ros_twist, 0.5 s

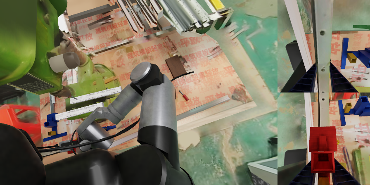R 154 108 107, 2 63 -78, 100 -7 -3, 31. L 176 344 118, -3 7 -100, 100 -7 -3, 31. Camera 74 -247 843, 31 1 -95, -31 -94 -11

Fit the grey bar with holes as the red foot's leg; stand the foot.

right_twist: {linear: {x: 0.003, y: 0.025, z: 0.002}, angular: {x: 0.00, y: 0.00, z: 0.00}}
right_gripper: {position: 0.000}
left_twist: {linear: {x: 0.000, y: 0.001, z: 0.000}, angular: {x: 0.00, y: 0.00, z: 0.00}}
left_gripper: {position: 0.000}
